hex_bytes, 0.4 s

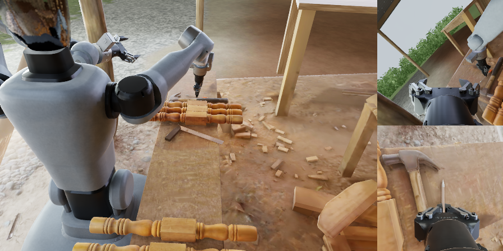R 48 766 1338, -5 95 30, 27 -27 92, 8. L -246 413 1158, 42 21 88, 59 67 -45, 90. Camera 781, 0 59 81, 100 0 0

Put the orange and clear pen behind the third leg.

8048047FD800800800BAA7F78017FB8057F87FC1D5
